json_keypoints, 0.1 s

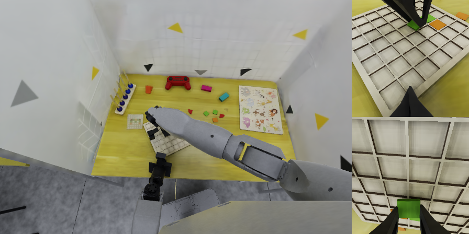R 498 -40 33, -10 -30 -95, 98 14 -14, 24. L 389 37 23, 74 -43 -51, -50 -86 -1, 0. Base. Head -17 64. Camera 178 37 886, 42 -13 -90, -31 -95 -1
{"right": {"points": [509.6, -4.4, 147.0, 476.3, -43.3, 36.2, 519.8, -37.0, 29.8]}, "left": {"points": [299.9, 88.1, 84.0, 384.2, 28.0, 22.5, 394.2, 45.2, 22.6]}, "base": [0.0, 0.0, 0.000], "head": [-0.305, 1.125]}

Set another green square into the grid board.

{"right": {"points": [509.1, 4.3, 146.8, 476.5, -33.8, 35.8, 518.2, -27.4, 29.5]}, "left": {"points": [298.5, 87.8, 85.1, 381.5, 28.9, 20.8, 391.5, 46.2, 20.9]}}
